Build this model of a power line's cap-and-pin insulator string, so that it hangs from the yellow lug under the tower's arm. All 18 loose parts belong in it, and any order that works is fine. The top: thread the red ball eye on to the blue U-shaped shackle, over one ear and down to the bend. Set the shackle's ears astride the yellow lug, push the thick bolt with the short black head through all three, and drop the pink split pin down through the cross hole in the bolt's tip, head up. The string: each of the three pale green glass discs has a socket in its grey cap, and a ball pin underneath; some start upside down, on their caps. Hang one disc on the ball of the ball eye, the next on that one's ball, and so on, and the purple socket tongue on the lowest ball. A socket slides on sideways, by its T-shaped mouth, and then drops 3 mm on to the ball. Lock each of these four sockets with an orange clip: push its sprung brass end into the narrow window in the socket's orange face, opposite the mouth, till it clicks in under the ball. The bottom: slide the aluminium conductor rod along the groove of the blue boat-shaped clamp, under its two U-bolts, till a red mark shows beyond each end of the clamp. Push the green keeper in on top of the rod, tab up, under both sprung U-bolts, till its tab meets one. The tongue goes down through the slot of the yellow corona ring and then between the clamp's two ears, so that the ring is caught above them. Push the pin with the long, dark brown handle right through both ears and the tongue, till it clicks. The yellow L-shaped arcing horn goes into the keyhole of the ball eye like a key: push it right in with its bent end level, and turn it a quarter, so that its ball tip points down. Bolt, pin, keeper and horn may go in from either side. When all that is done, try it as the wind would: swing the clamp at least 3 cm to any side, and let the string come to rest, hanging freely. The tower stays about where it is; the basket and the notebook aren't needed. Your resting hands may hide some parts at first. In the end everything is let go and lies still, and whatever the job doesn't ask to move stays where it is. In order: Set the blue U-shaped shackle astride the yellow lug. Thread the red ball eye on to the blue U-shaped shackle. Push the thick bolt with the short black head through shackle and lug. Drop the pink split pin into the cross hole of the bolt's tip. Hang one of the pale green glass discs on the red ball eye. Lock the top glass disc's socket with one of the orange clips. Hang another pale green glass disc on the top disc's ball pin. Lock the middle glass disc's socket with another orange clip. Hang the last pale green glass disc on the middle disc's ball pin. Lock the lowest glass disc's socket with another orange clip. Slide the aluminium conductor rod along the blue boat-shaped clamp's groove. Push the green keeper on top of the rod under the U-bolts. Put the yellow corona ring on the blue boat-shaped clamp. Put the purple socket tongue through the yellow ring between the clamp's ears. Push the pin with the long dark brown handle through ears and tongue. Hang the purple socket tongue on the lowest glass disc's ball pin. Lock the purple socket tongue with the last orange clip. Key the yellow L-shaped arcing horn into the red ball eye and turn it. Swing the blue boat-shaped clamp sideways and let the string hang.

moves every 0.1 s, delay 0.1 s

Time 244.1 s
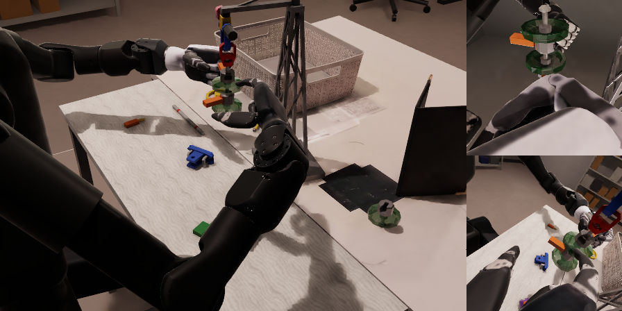C535 R498611450424526560551467579072e484631360 L491613487522459411597501524034e391628526

R509501524496498519500
R503499518498498511500
R501498517498498509500
R500500517497497511500
R500501517497497511500
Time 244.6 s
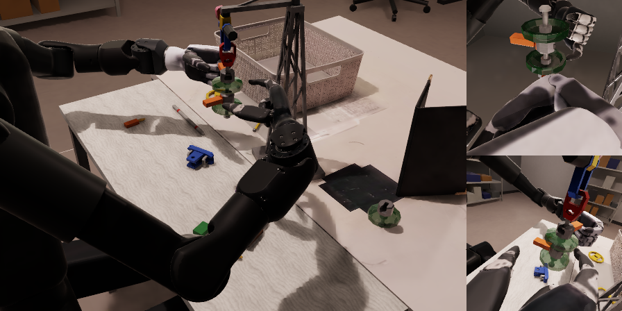C535 R502613458419512557556485582072e486630368 L491613487522460411597501524034e391627526

R499498512499498507500
R498497510499498505500
R498498510498498506500
R498499510498498506500
R498499510498498506500
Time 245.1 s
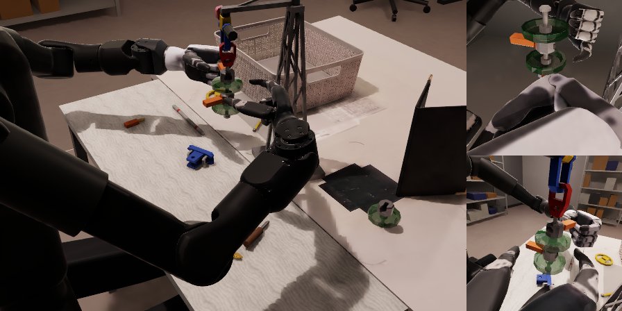C535 R502614462417505556555494583072e487629372 L491613487522460411597501524034e391626526

R498499510499498506500
R498498510499498506500e505492505
R497498507499498504500e506492501
R500498503
R503496500
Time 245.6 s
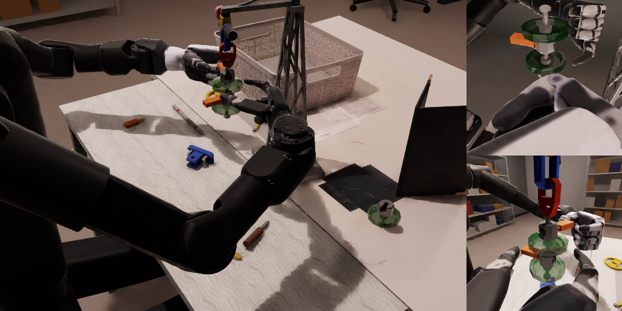C535 R501615466415500552552502585072e488627375 L491613487522460411597501524034e391626526

R502497500
R501497501
R500498501
hold
hold
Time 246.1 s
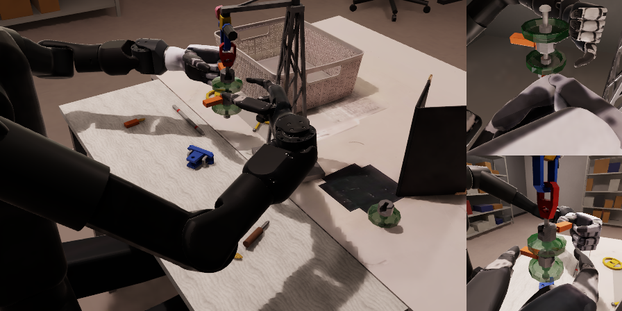C535 R501614466415500553553501585072e488626375 L491613487522460411597501524034e391626526

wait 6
R496500503499500499500
R493500505497501499500
R491500506497500499500
R494500503
R496502503e504495495
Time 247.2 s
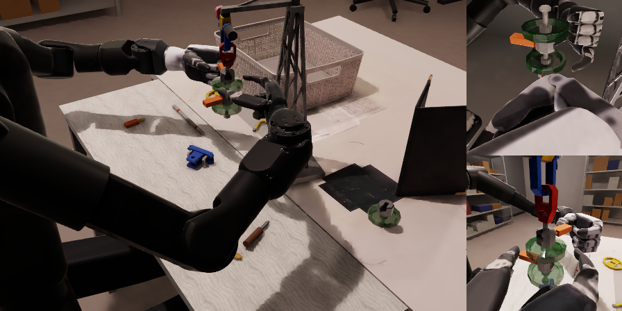C535 R499613468415501553553503584072e488626375 L491613487522460411597501524034e391626526

R495503504e504494494
R495503502
R496500501
R495500502
R496501501500500500468
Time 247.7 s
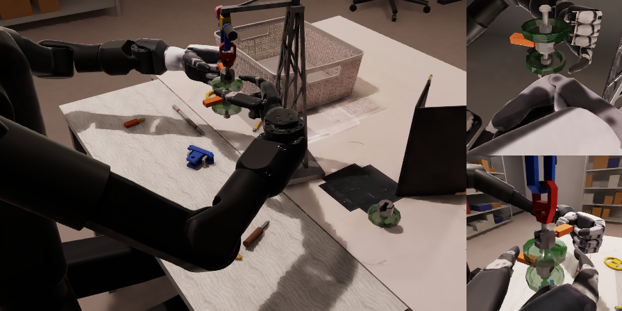C535 R497614470416502554554503584073e489625374 L491613487522460411597501524034e391626526

R498502501499500500468e502496496
R499502500499500500485e503496496
R500503499499500499490
R501502499499500499490
R500503499499500500490
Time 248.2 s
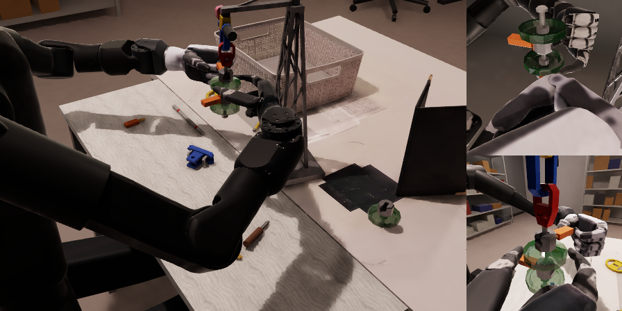C535 R496614470415501553553503585060e490624374 L491613487522460411597501524034e392627526

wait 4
L503499495498501499500
L506498491497501498500
L506498489496501499500
L504497489
L503497491
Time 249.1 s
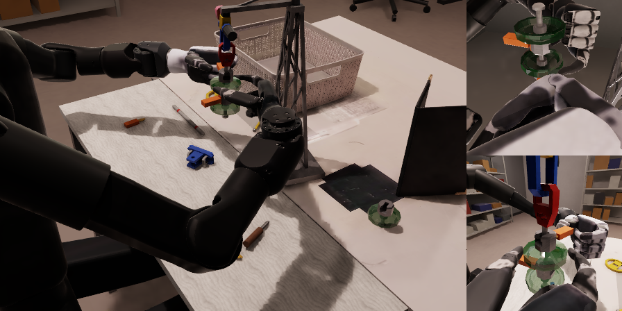C535 R496614470415502553553503585060e490624373 L493612485522457413597500524034e393628525

L502497491
L502498492501501500500
L501498492
L502498491
L501499493500501500473
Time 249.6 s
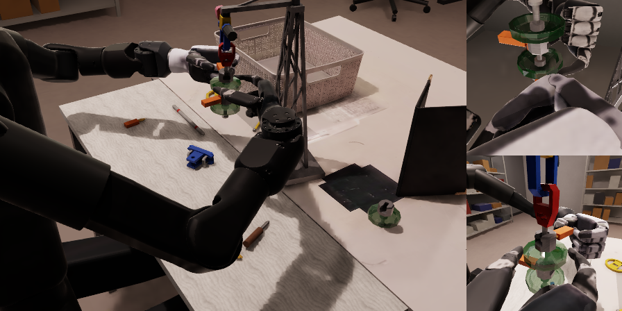C535 R496614470415502553553503585060e490624373 L493610482521456412597499524034e395628525

L500501495500501500473
L500502497500500501491
L500502498
L500502498
L500501498
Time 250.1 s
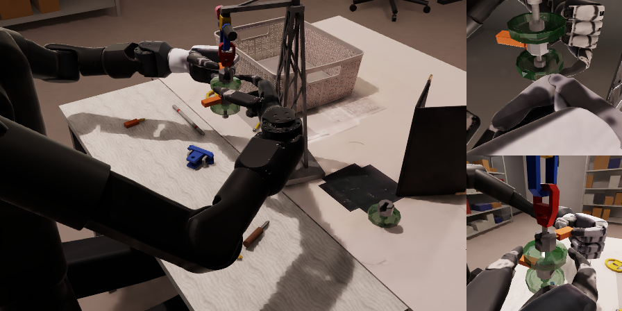C535 R496614470415502553553503585060e490624373 L494610481521456413597499524014e395628524

L500501498
L500501498
L500501498
hold
hold
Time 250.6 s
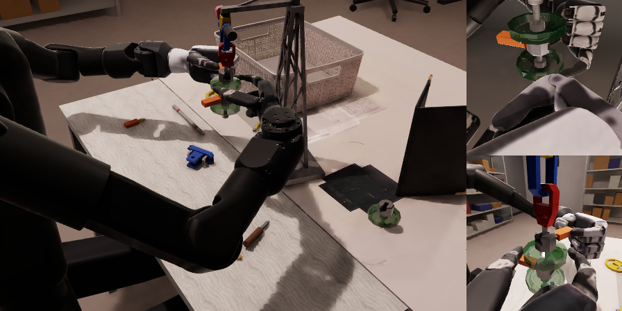C535 R496614470415502553553503585060e490624373 L494610481521456413597500524014e395628524

hold
R499500501 L500500497500501500500
R498501502 L499500495
R498500502 L499500494500502500500
R498499503e505493498 L499499493
R498499503e505491497 L499499491
R498500503 L498499489500503499500
R497499503500499498490 L497500488501503495500
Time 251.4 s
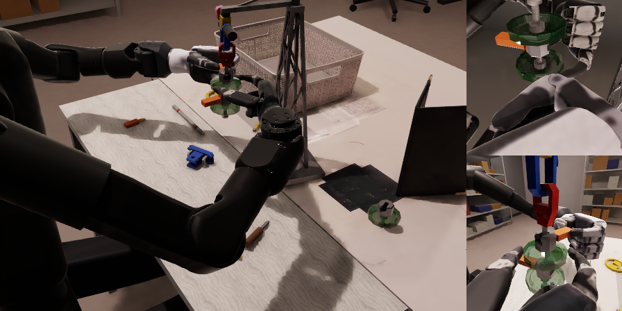C535 R496614470416501554554503584060e491622372 L494610480521457413597500524014e396628524

R497499504 L497500487502503490500
R497500504 L497500487499504497500
R496500504e504492500 L497499486497505506500
R496500504e505491499 L496499485497505510500
R497501504 L495499484498506510500
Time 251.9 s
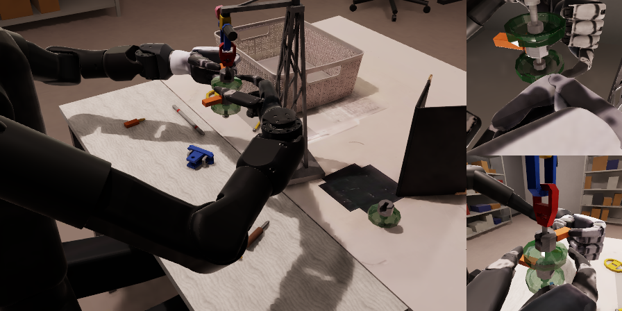C535 R497614470416501554554503584060e492621371 L494609480522456413597501524014e396628524

R496501505 L496499482500510501500e509488504
R494500507 L497499480502515492500e516492499
R494500507 L494500479502506494500
R494500507e503494503 L492500477501494498500
R492501506e504493503 L488500475500494500500
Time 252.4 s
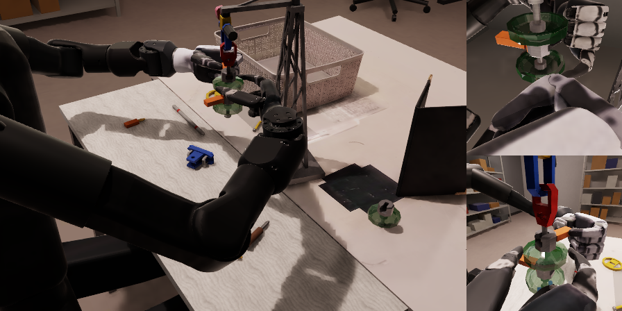C535 R498613470417501555555503583060e493619371 L495609480524457413596499527014e397626525

R491501506 L488499473499507499500
R492501508 L492498472499516499500
R492501508 L494498473499515499500
R493500507 L494498473500511498500
R493501507 L492498473500509498500
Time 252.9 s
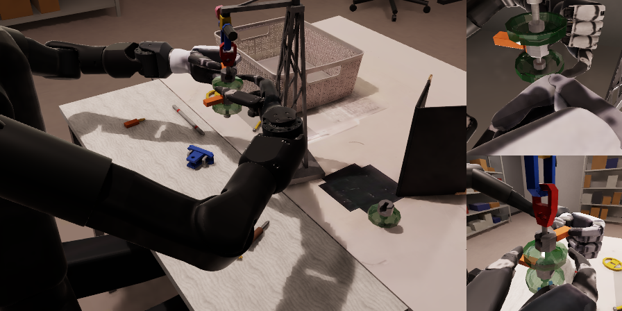C535 R497614470416502555555503584060e494618370 L495609480523456413597500525014e396626525

R492501507 L492498473500509499500
R492501507 L492498473500509499500
R492501507 L492498473500509499500
R492501507 L491498473500509499500
R492501507 L491498473500509499500
R494501506 L493499478500507499500
R495501505 L495499483500506499500
R495500504 L496499485500505499500
R495500503 L496499487500504499500
R495500503 L497500490500503499500
R496500502500500500490 L498500492
R497500502e503494498 L499500495500502500500
R499500501e504493498 L499500497500501500500
